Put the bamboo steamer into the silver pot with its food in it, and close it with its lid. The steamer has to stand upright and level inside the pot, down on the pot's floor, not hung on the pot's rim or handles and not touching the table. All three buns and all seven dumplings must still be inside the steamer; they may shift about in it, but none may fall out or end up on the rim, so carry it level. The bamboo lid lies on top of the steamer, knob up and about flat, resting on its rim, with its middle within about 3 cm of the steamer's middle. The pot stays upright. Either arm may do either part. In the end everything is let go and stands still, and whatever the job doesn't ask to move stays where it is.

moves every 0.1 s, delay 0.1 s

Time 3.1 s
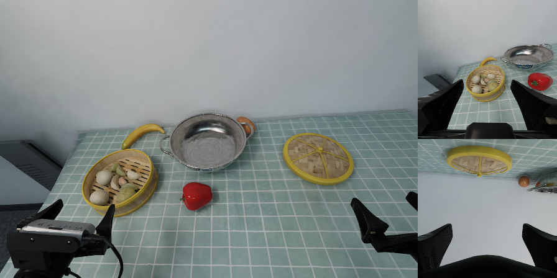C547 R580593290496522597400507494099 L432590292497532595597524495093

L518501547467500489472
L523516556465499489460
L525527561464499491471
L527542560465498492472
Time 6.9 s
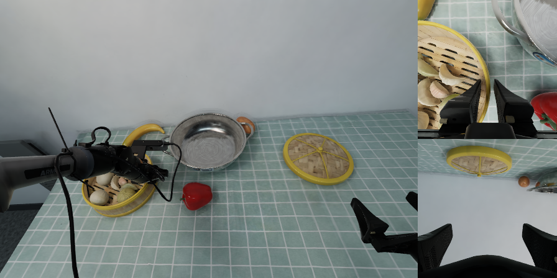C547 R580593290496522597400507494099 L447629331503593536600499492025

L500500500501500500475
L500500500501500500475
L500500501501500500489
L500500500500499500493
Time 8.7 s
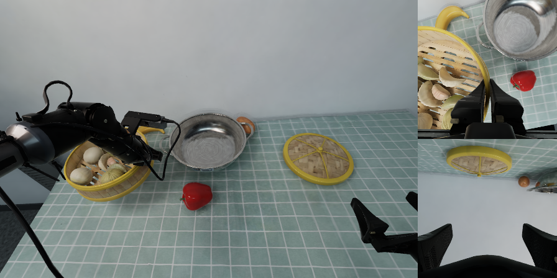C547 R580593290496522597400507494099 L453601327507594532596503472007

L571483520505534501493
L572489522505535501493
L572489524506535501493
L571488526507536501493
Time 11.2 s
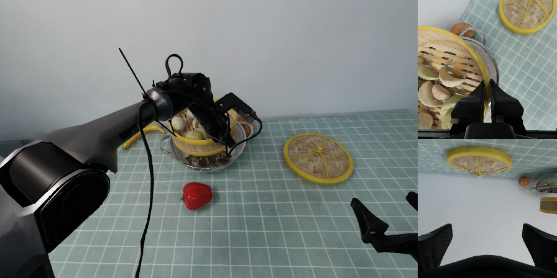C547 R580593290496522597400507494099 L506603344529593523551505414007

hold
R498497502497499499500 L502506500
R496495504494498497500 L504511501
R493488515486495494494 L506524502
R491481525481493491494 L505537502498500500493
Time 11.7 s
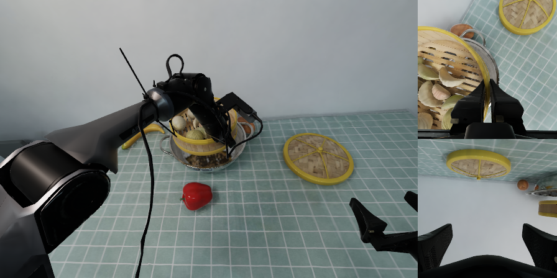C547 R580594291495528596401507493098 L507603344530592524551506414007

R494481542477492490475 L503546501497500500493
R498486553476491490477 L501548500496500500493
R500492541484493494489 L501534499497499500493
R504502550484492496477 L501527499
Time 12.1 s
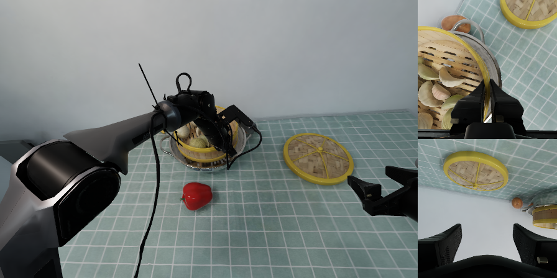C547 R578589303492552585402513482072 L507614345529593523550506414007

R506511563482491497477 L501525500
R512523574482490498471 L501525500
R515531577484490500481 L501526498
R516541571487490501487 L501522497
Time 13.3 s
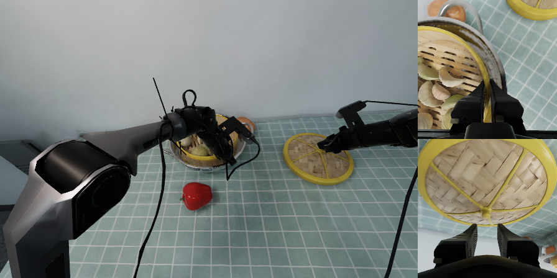C547 R586618350474579555410500457028 L508624345529593523551505414007

R500497503 L500503499
R500498503 L500500499499500500514
R500498503 L500499499499500500510
R500498502 L499500498499500500507
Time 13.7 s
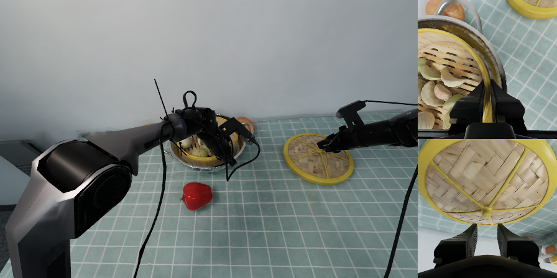C547 R586618351473579555410500456028 L508624346530592524551506414013

L497505495497499501500
L496509493495498501500
L496511492494498501500
L495511492495498501500
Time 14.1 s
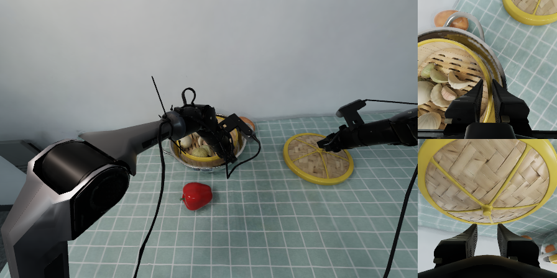C547 R586618351473579555410500456028 L509622347531591526550508414017

L496510492495498501500
L497510493495499501500
L498507495496499501500
L498506496497499501500
L499505497
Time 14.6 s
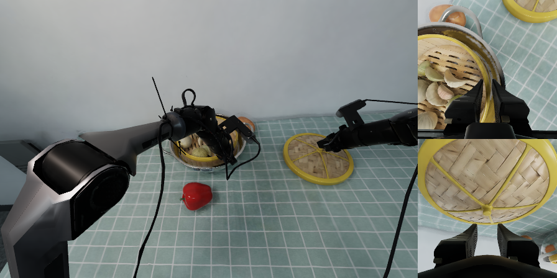C547 R586618351473579555410500456028 L509623346531592524550506414017

L499504499
L499503499
L499503499
hold
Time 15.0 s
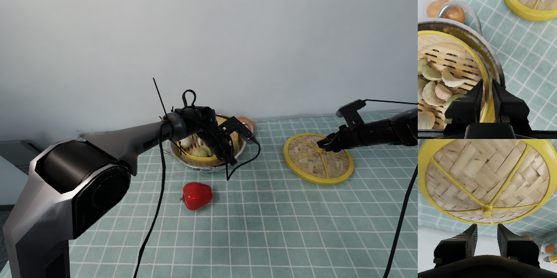C547 R586618351473579555410500456028 L508624345530593523551505414017

hold
hold
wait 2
R500505501 L500491501
R500510501 L500483500
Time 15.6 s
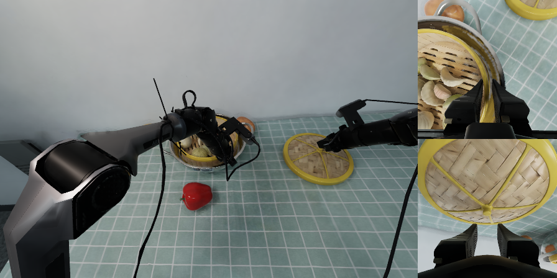C547 R586618351473579555410500456028 L508624345530593523551505414017

R500516502 L496462495
R501520501 L493441491502500499500
R501520500 L485425480507496493521
R502518498 L479418471510492488521
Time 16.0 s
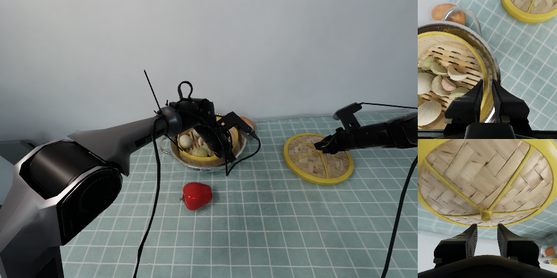C547 R585621352471578555411499454028 L507618343529593521551503414017

R502514497 L473423464513488485530
R502510497 L471428464513486483520
R502507497 L475438469512488485513
R502506497 L479446474510490487500
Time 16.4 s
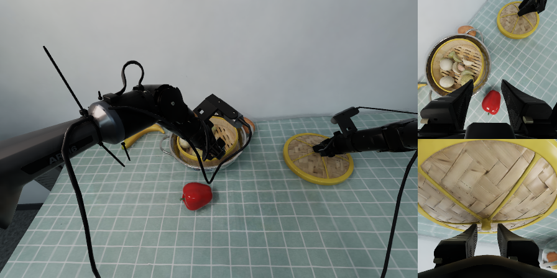C547 R585625352471578555411499455028 L498592329538586535561505421056

R502505497 L485460483507494491500
R502505496 L489471489505496494500
R501504497 L494482496503498497500
R500503498 L497489498502499498500
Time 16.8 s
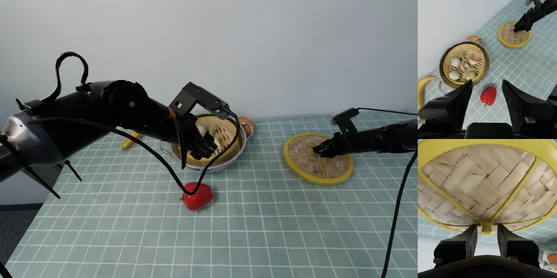C547 R585626352472578555411499455028 L493580323542580543566505425059

L498493499
L498493500
L498493500
L498494500
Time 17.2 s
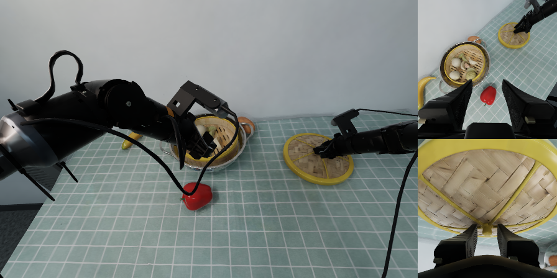C547 R586626351472579555410500456028 L493579323543579543567505425059

L499495500
L500497500
L500498500
hold
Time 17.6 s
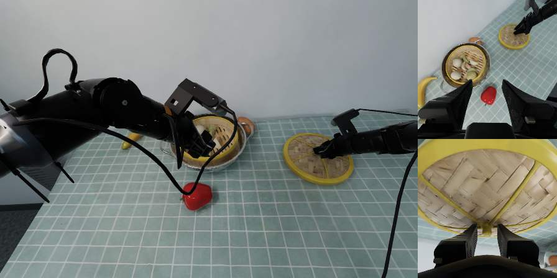C547 R586626351472579555410500456028 L492578323543579544567505426059

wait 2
R500500500500500500472
R500500500500500500472
R500500500500500500486
R500501500500500500486
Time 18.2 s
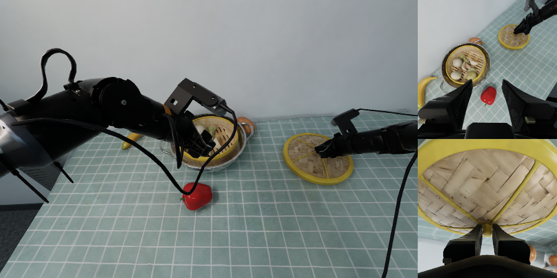C547 R586626352472579555410499456014 L492578323543579544567505426059

R500501500500500500486
hold
R500496499
R500490499
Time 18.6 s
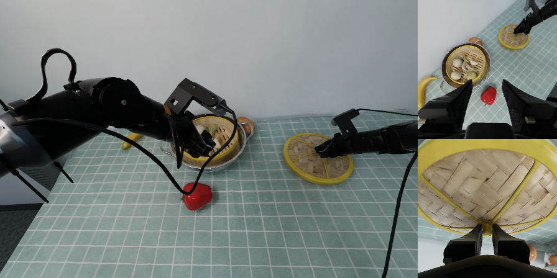C547 R586626352472578555410499456013 L492578323543579544567505426059

R499475499
R499459500
R486436504502498500490
R473419508503496501490
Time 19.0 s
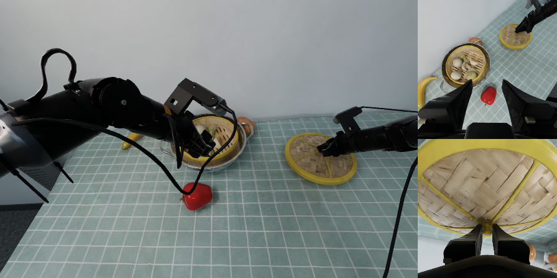C547 R586621351473580554410499456013 L492578323543579544567505426059

R452422510503492501490
R438432509502490501490
R426448510502489501490
R420458511502489501490
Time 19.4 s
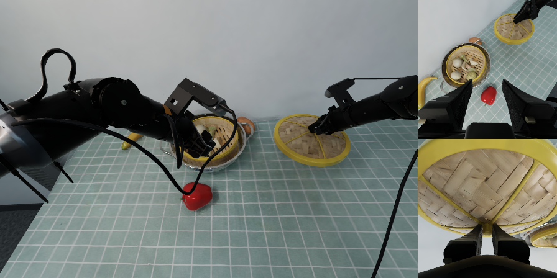C547 R571601354468579551415499448013 L492578323543579544567505426059

R417468513502489501490
R416477514501490501490
R416485514501490501490
R416487514501490501490
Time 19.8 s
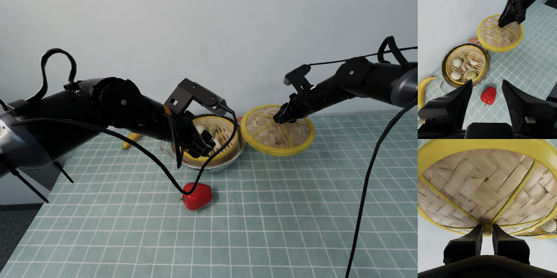C547 R543594358461579547423500436013 L492578323543579544567505426059

R416487515502490501490
R416487515502490501490
R419489514502491501490
R423492513502492502490
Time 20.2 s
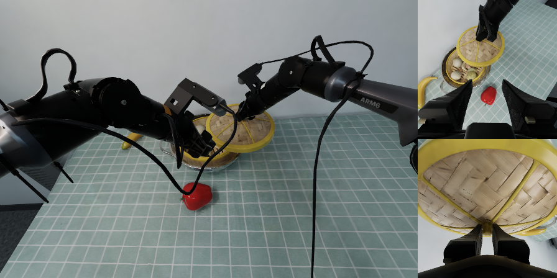C547 R515594363455579541433500426013 L492578323543579544567505426059

R438498510502495502490
R450502509502498502490
R470503507
R484501505
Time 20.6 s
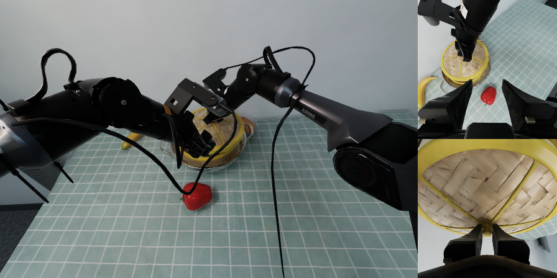C547 R494599365451579537438499421013 L492578323543579544567505426059

R494494504
R498487505503501502490
R499484506504502502490
R499483506504502502490
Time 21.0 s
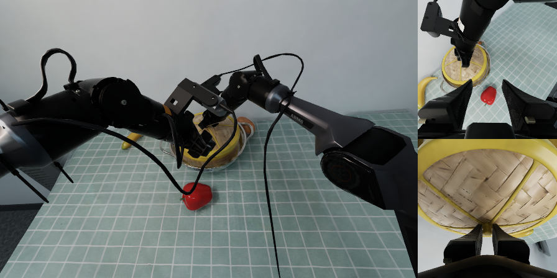C547 R491603365452580535439498421013 L492578323543579544567505426059

R499482505504502502490
R500482505504501502490
R500485504503501502490
R500488503502501502490
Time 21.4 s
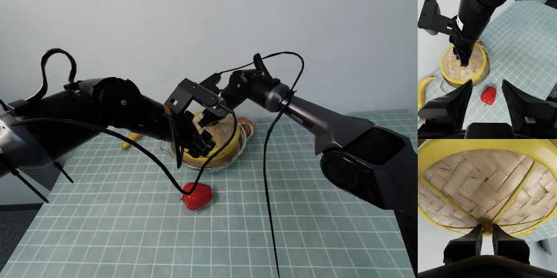C547 R491601366452580537438499421013 L492578323543579544567505426059

R500491502
R500493501
R500495500
R500496500
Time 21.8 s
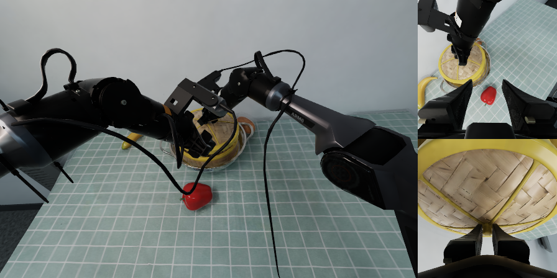C547 R491599366451579538438499422013 L492578323543579544567505426059

hold
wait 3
R499505500
R499510500
R499514501
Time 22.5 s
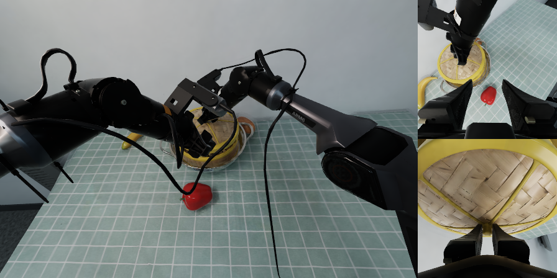C547 R491599367451578539437500422013 L492578323543579544567505426059

R499519501
R499519500
R499519500
R499518500
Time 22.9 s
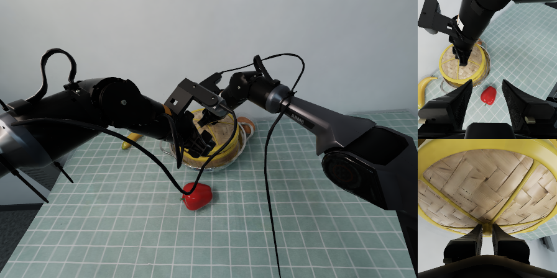C547 R491602367452578540437500423013 L492578323543579544567505426059

R499516499
R499515499
R499514498
R499513498
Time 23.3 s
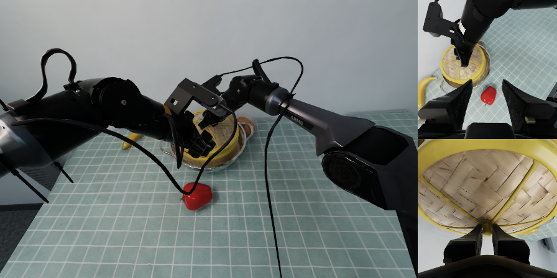C547 R491603367451578540437501423013 L492578323543579544567505426059

R499512498
R499513498
R499513498
R499512498
R499511498
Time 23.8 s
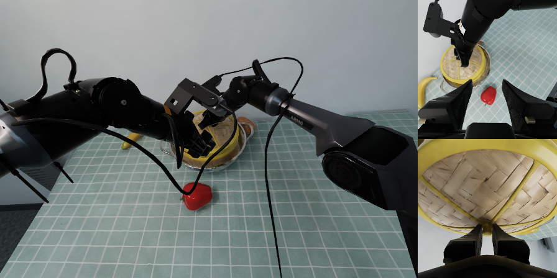C547 R491604367451577540437501422013 L492578323543579544567505426059

R500510498498499499514
R500509498498500499506
R500507498
R501504499
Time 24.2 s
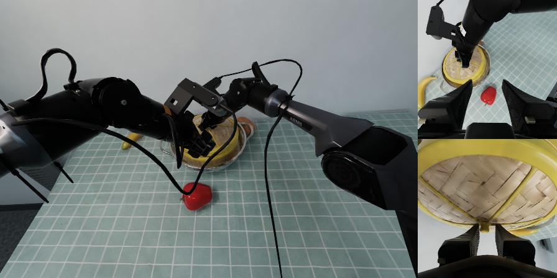C547 R491605367451577540437500422020 L492578323543579544567505426059

R501503499
R501503499
R501502499
hold
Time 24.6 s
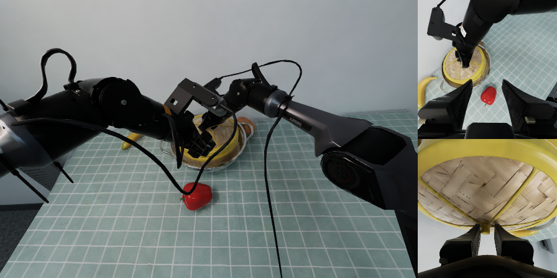C547 R491606367451578540437500422019 L492578323543579544567505426059

hold
hold
hold
R503491499500500500516
R506482499500500500516
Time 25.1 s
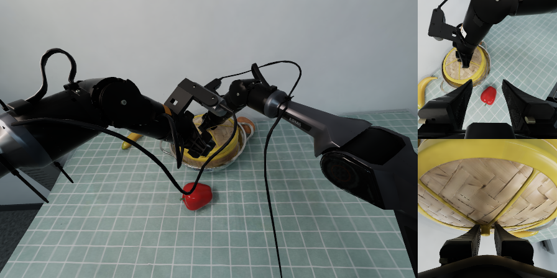C547 R491606367451578539437500422023 L492578323543579544567505426059

R529472499501503500533
R551461500502506501525
R576462502503513501513
R588469503503517501500
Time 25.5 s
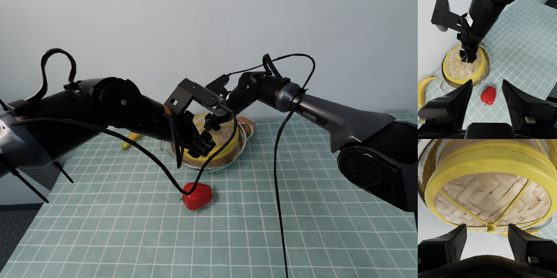C547 R500601365454580539434498425058 L492578323543579544567505426059

R590476501503520502500
R588479501504520502500
R578480502504517502500
R568481502504514501500
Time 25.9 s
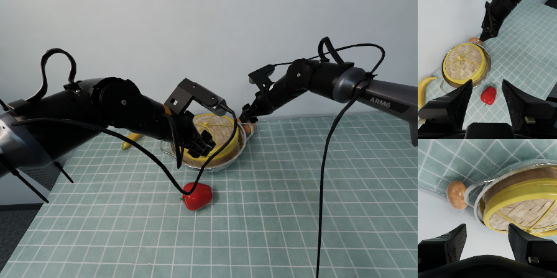C547 R530595364463580547420498440059 L492578323543579544567505426059

R548484503504509501500
R532487502504504501500
R516489503504501501500
R507491503504500501500
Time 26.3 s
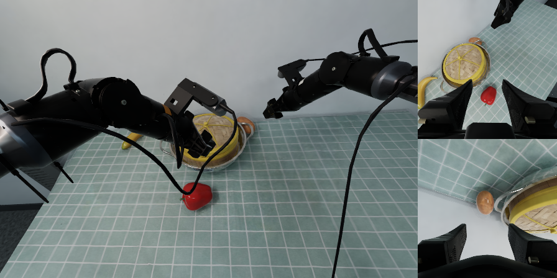C547 R545593364468580550415498448059 L492578323543579544567505426059

R502491503504500501500
R501491503504500500500
R501491503504500500500
R501491503504500501500
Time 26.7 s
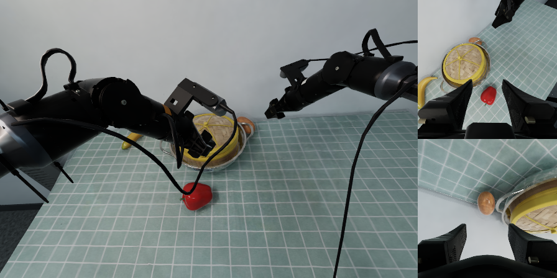C547 R546593364468580551415498448059 L492578323543579544567505426059

R501492503503500500500
R501495502
R501498502
R501498501
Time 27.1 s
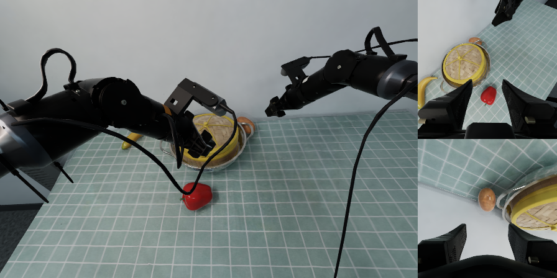C547 R546591364467579552415499448059 L492578323543579544567505426059

R501498501
R501498501
R501498501
R500498501
R500499501
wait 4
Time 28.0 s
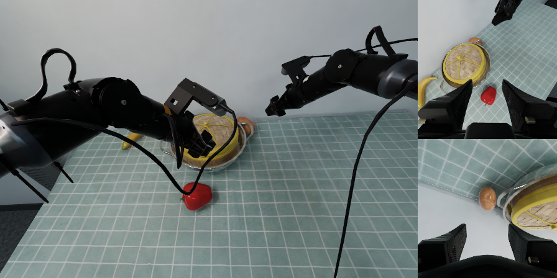C547 R546591364467578553415500448059 L492578323543579544567505426059

hold
hold
hold
hold
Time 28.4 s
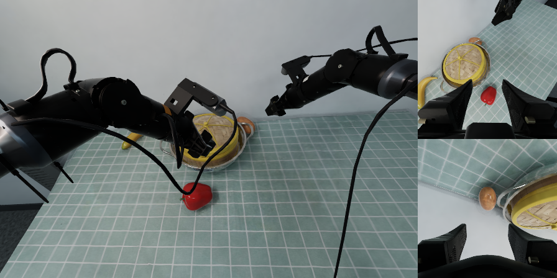C547 R546590364467578553415500448059 L492578323543579544567505426059

hold
hold
hold
hold
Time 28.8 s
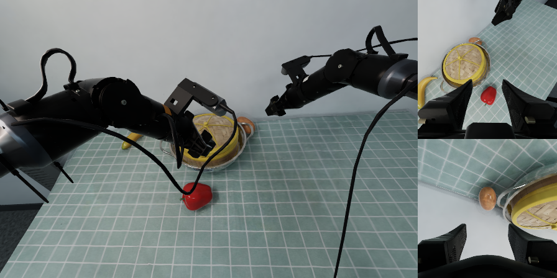C547 R546590364467578553415500448059 L492578323543579544567505426059

done
